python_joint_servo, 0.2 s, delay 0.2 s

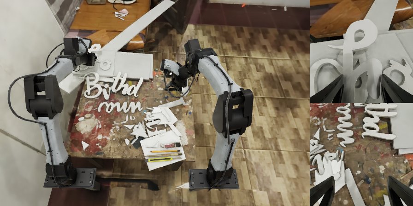R joints 13 114 101 -63 -38 -66, 395 -109 169, 5 64 -76, 100 -9 -1, 72. L joints 2 130 101 -13 9 8, 610 303 93, 73 -13 -67, -18 -98 0, 51. Camera -107 -44 883, 48 -1 -88, 1 -100 1
right.servo_j([0.235, 1.987, 1.763, -1.094, -0.664, -1.159])
right.gripper.move(0.072)
left.servo_j([0.030, 2.273, 1.758, -0.230, 0.158, 0.146])
left.gripper.move(0.051)

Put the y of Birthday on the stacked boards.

right.servo_j([0.235, 1.982, 1.756, -1.094, -0.663, -1.160])
right.gripper.move(0.073)
left.servo_j([0.029, 2.320, 1.722, -0.145, 0.125, 0.113])
left.gripper.move(0.044)
